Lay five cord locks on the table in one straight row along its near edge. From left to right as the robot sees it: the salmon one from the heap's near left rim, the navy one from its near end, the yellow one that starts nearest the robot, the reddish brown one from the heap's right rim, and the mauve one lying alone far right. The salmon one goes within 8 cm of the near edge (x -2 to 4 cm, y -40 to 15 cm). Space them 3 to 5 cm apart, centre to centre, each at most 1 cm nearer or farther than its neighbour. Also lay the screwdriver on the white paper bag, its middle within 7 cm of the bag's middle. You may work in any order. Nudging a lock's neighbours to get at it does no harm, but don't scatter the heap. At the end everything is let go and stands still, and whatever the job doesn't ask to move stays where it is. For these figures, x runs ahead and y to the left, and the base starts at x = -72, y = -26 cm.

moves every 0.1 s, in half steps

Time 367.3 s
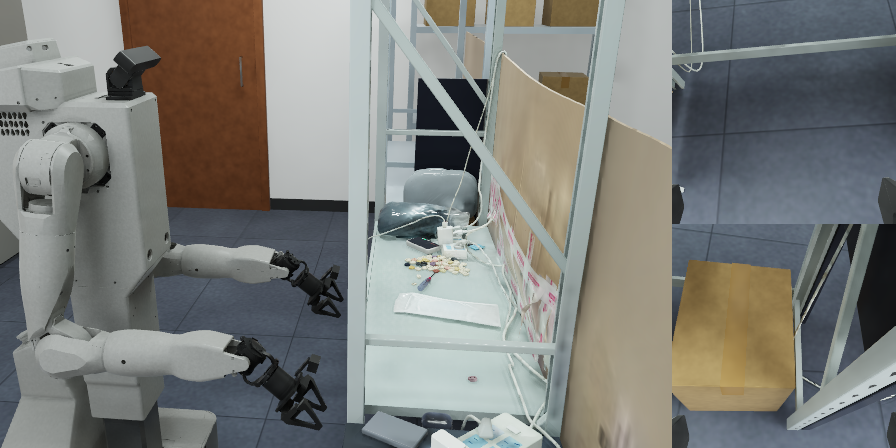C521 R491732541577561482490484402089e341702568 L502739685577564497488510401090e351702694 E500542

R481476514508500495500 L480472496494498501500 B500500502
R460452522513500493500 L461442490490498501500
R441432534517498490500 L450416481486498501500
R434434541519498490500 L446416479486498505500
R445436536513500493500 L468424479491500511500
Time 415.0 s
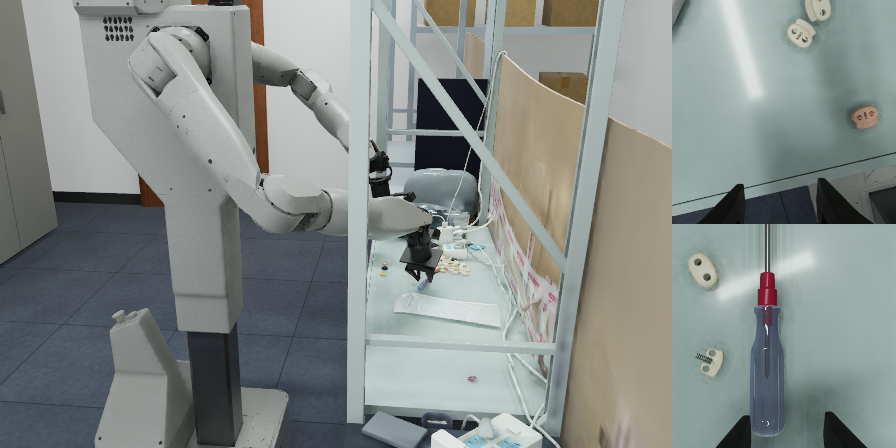C521 R560696645519591537589500454033e465616564 L538681707519598493465500406033e471586793 E500542

R498518516
R501514512
R503512510
R503512510
R501512510
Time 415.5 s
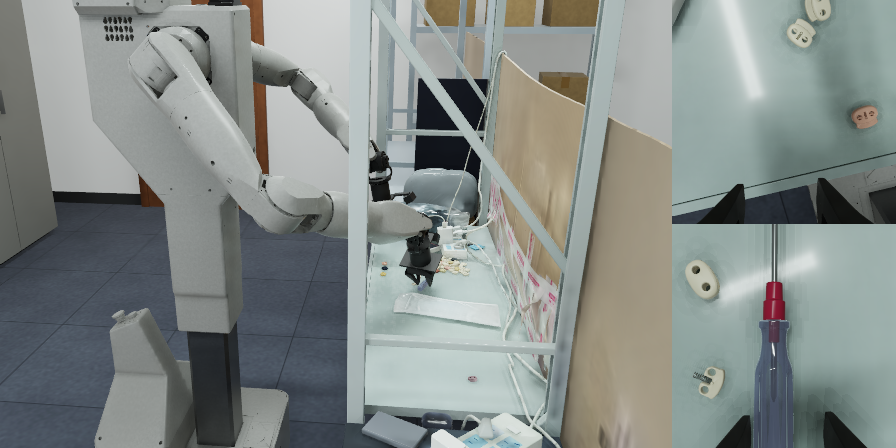C521 R561699647519591538589500454033e465617567 L538681707519598493465500406033e471586793 E500542

R499508510e509492505
R499502508e508490501
hold
R506492499
R506494499
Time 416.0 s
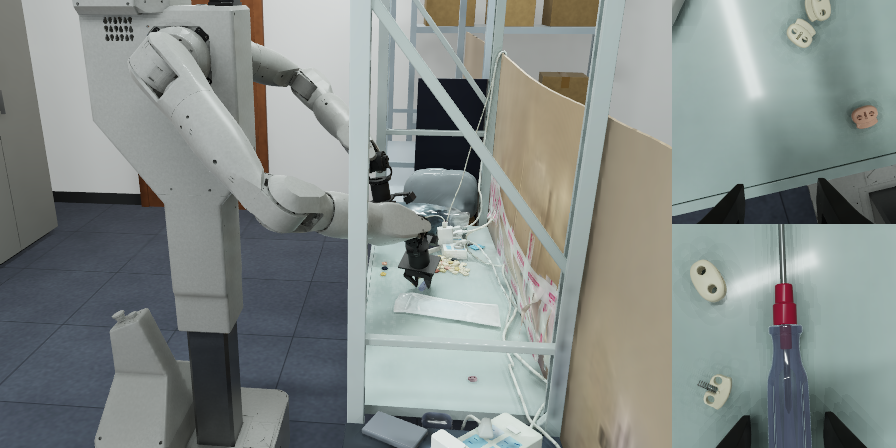C521 R560701648519591537589500455033e466617568 L538681707519598493465500406033e471586793 E500542

R500498502
hold
R498498502
hold
R500498500500500500478
R500498502500500500478
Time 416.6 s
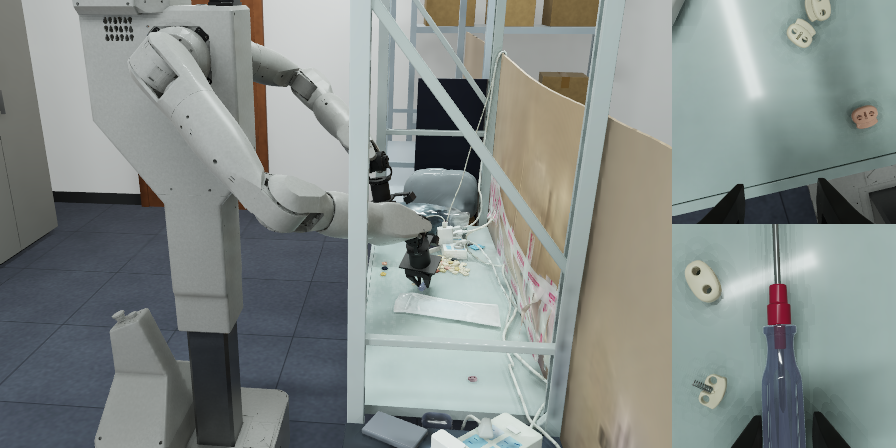C521 R560701648519591537589500455023e466617568 L538681707519598493465500406033e471586793 E500542

R498498502500500500489
R498498500500500500493
R500498498500500500493
R500498498500500500493
R500462498500502500490
R500428496
R500434484502518500490
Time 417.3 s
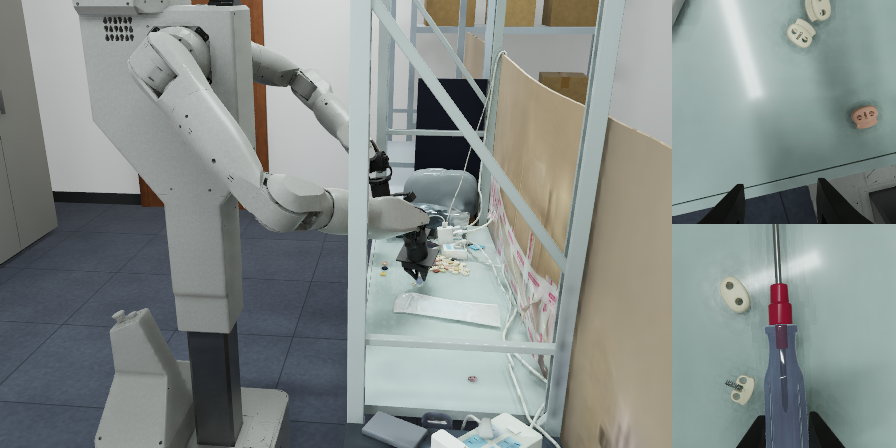C521 R559694650519591537588501453019e465617566 L538681707519598493465500406033e471586793 E500542

R512458455500536498490
R501490444498542500490
R471524449499540506490
R468526459501538506490
R476516460502540504490e457522490
